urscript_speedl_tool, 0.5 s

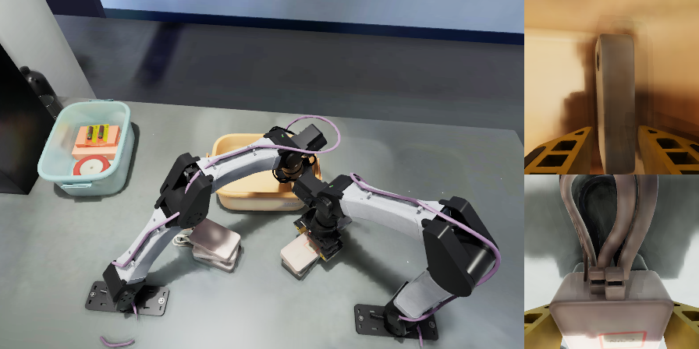R 162 811 340, -8 100 -6, 61 0 -79, 72. L 124 783 541, 22 91 35, 97 -24 0, 36. Camera 863, 2 82 57, 100 -3 0

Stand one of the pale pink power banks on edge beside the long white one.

speedl(in_tool([-0.001, -0.002, -0.005, 0.00, 0.00, 0.00]), a=5) # right
rq_move(171) # right
speedl(in_tool([-0.009, -0.016, -0.123, -0.30, -0.16, 0.08]), a=5) # left
rq_move(144) # left
